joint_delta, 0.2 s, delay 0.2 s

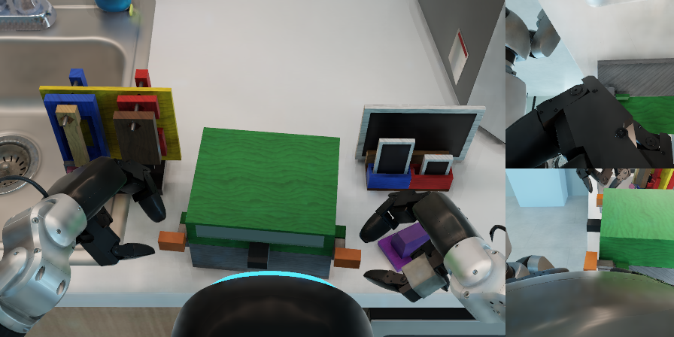R joints -54 -86 68 -33 72 27 -29, 270 -103 81, -3 91 -42, 100 3 -2, 39, tips -43 60 122, -41 106 117, -61 44 48. L joints -24 62 -17 -31 -11 57 -24, 289 135 89, -14 -78 -61, 99 -17 -1, 36, tips 40 65 123, 41 107 117, 60 45 48. Camera -114 -2 757, 59 3 -81, 4 -100 -2

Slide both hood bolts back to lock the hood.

R499544501493506524452497t500499500i500500500 L499474471479515527529498t500500500i500500500
